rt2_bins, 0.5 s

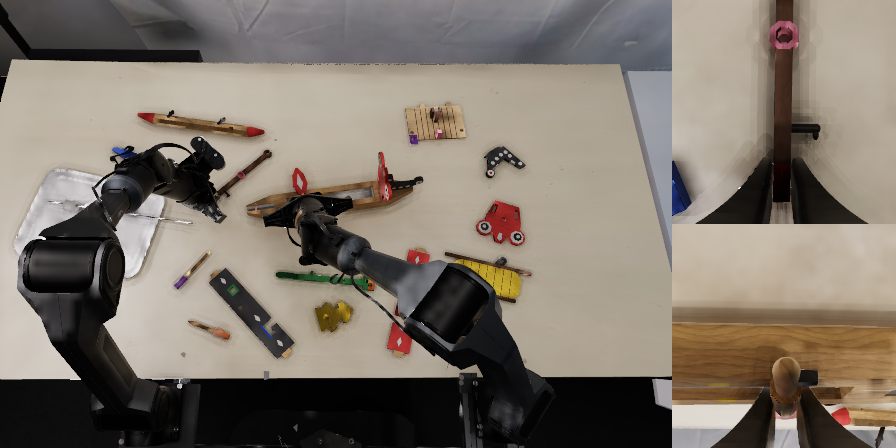R 379 45 49, 62 16 -77, -23 97 1, 11. L 403 236 18, 23 -24 -94, -72 -69 1, 8. Camera 7 2 933, 34 -2 -94, 0 -100 2

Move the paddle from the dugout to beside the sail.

0 127 128 148 130 128 128 255 128 128 128 128 128 128 255
